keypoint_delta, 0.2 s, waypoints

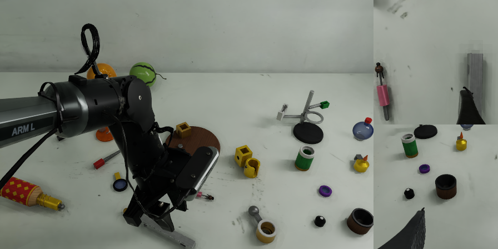R 341 407 156, 7 40 91, 99 9 -11, 100. L -16 452 280, 30 94 -16, -48 0 -88, 36. Camera 527, 1 67 74, 100 -1 0

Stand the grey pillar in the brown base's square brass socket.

L500511494506499505500499498
